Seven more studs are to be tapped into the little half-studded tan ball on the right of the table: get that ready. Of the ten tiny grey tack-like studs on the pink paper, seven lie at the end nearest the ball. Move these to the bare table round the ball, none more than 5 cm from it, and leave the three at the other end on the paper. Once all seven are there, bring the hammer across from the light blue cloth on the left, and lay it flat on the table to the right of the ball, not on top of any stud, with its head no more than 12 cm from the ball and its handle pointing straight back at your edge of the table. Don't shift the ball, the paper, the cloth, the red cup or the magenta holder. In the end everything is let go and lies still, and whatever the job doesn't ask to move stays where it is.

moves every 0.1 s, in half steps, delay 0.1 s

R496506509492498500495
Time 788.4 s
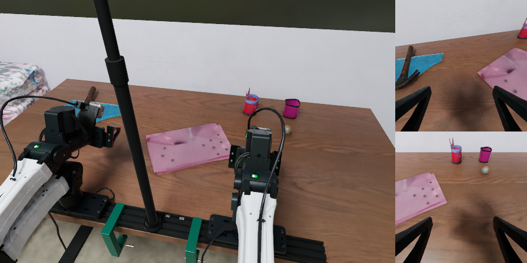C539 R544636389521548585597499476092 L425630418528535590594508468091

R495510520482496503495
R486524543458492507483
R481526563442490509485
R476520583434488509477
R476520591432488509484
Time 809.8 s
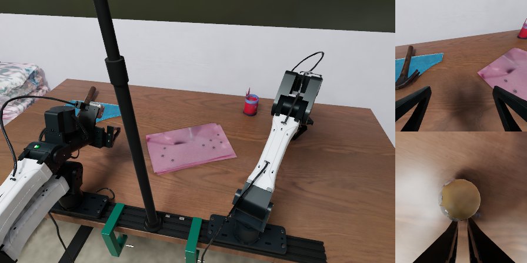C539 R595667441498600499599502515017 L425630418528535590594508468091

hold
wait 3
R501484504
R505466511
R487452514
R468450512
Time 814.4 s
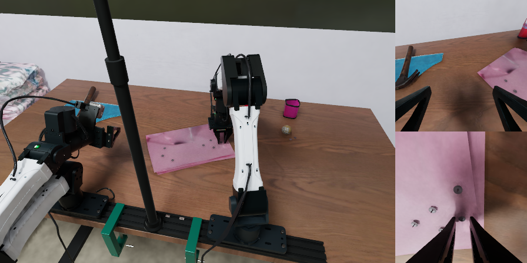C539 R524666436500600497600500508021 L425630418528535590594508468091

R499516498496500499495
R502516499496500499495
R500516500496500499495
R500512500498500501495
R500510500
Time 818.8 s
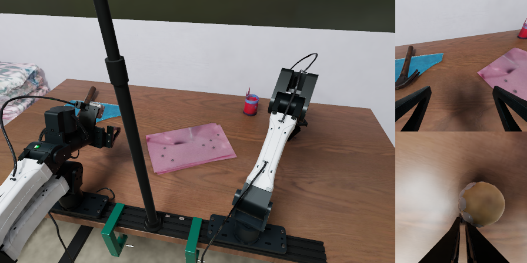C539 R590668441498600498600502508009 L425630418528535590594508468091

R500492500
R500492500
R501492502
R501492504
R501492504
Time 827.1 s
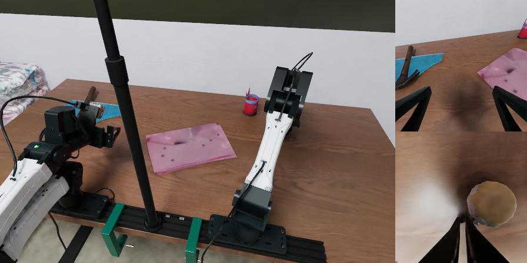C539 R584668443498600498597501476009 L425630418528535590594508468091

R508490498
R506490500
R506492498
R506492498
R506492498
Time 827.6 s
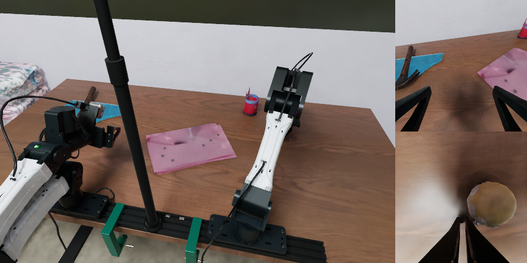C539 R585668443498600498597502477009 L425630418528535590594508468091

R504492499
R500492500
R499492502
R499492502
R499492502
R499492502
R499492502
R499494504
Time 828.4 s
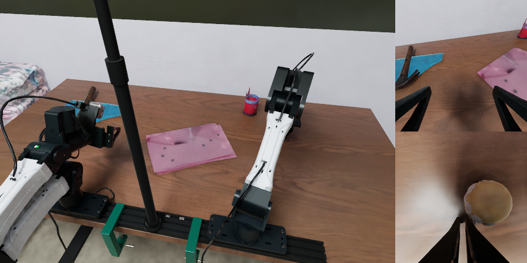C539 R585667443498600498597502476009 L425630418528535590594508468091

R499496502
hold
hold
R501498502499500498514
R501498502499500498506
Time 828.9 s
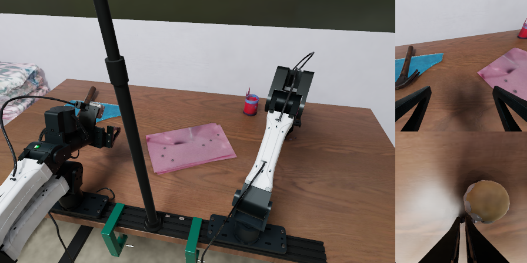C539 R585667443498600499597502476015 L425630418528535590594508468091

hold
hold
hold
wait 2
R504484507
R508468514
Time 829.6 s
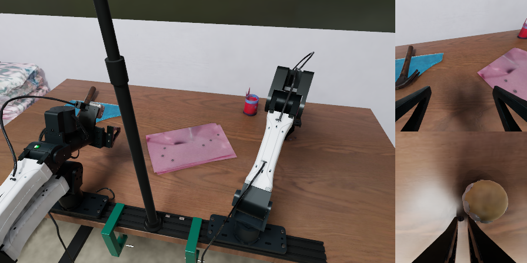C539 R585667443499600498597501476016 L425630418528535590594508468091

R492456518
R475462517
R417480507499492502507
R371480511501480502507
R326486508501474502500
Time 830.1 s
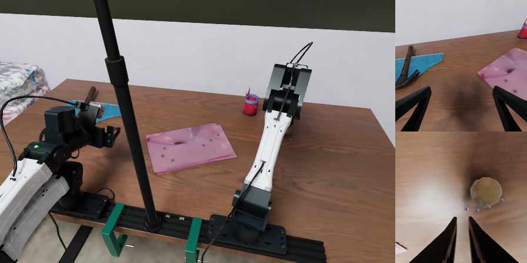C539 R577658444499600498598500480022 L425630418528535590594508468091

R312498509501472502500
R311512505497474503500
R317520502497476503500
R334524504497478503500
R346524503496478501500
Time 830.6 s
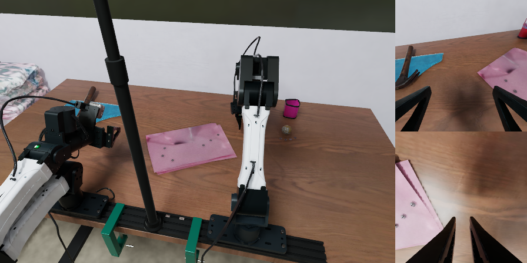C539 R538657447500600499600500504022 L425630418528535590594508468091

R385532503498488501500
R418544503
R459550502
R486556495492504500500
R499560488490504501500
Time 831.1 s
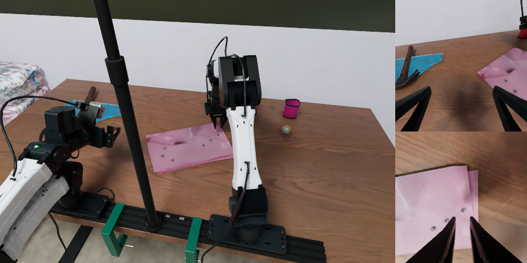C539 R521657450500600503599500511022 L425630418528535590594508468091

R502564483488502501500
R501562479485502500500
R499556480485502500500
R499554482488502501500
R499552482488502501500
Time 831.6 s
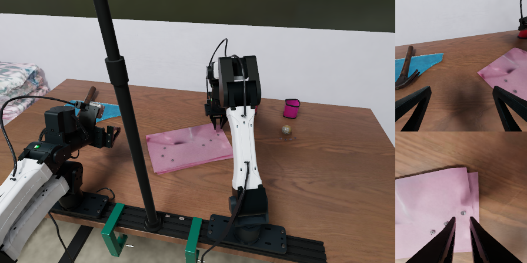C539 R521659450500600504599500510022 L425630418528535590594508468091

R499552482488502501500
R499548482488500501500
R500542484488500501500
R499528490492500500500
R499510496
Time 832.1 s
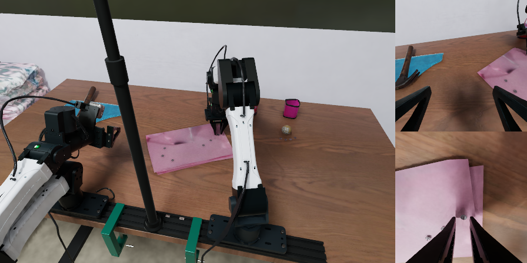C539 R521665448500600499600500510022 L425630418528535590594508468091

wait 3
R502508499498500501500
R503518497496500499500
R503516497496500499495
R503514497496500499495
R504512499496500499495
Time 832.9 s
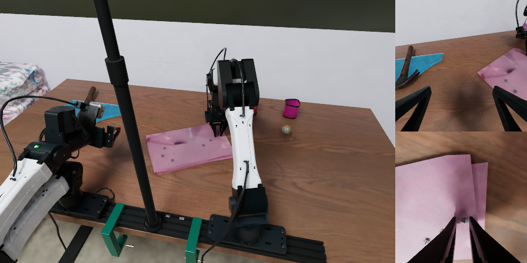C539 R521666448499600497600501510018 L425630418528535590594508468091

R504512499498500499495
R504512499498500499495
R504512499498500499495
R504512499
R504512499
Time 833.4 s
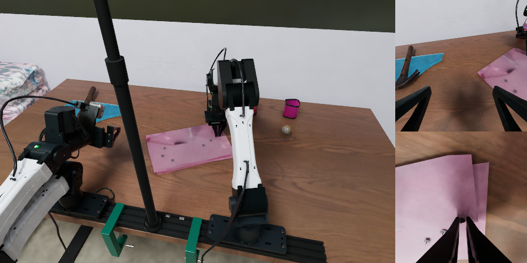C539 R521666448499600497600501510011 L425630418528535590594508468091

R504510499
R504510499
R504510499
R504506499498500499495
R504502501500500500495
R502500501500500500495
R503500503500500500495
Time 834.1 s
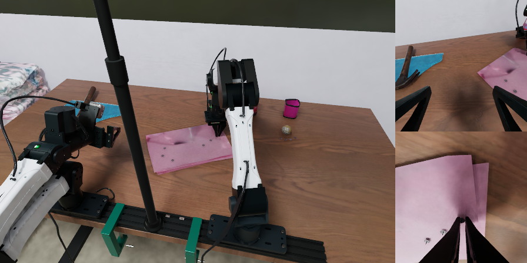C539 R521666448499600497600501510009 L425630418528535590594508468091

R504482507506500500495
R503466512510500499509
R529454507504502499500
R554442501500504500500
R595438507504528499500
R620442517510550499500
R652448514512566497500
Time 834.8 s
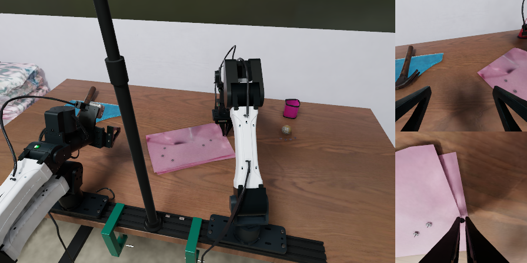C539 R531664446499600493600501501009 L425630418528535590594508468091

R675450515512576497500
R685456514512582497500
R687470512509584496500
R647482508507572496500
R612486508507560496500
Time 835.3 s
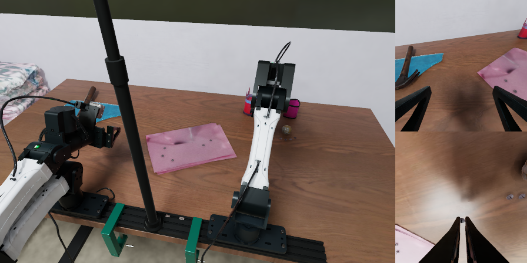C539 R572661447498600497584500446009 L425630418528535590594508468091

R573496510507536496500
R549508514507518496500
R528514511505506497500
R514514515507502496500
R512496515507502496500
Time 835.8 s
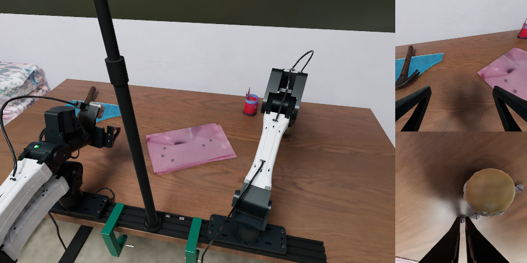C539 R581668446497600495575499434009 L425630418528535590594508468091

R509490512507502496500
R507490504
R507490504
R507490504
R507490504
R507490504
R505490505
R505490505
R505490505
R505490503
R505490503
R505490503
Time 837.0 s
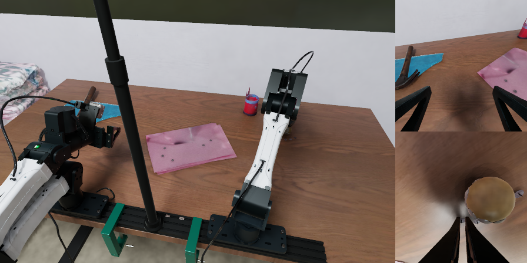C539 R581668447498600497575500433009 L425630418528535590594508468091

R504490499
R502490499
R502490499
R502490499
R502490499
R502490499
R502492499
R500492500
R501492502
R501492502
